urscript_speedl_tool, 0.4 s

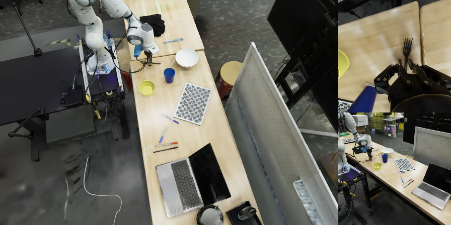R -148 1362 1138, -2 100 -1, 4 1 100, 31. Camera 1371, 0 89 46, 100 0 0

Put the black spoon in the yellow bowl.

speedl(in_tool([0.001, -0.002, -0.003, 0.00, 0.01, 0.01]), a=5)
rq_move(174)
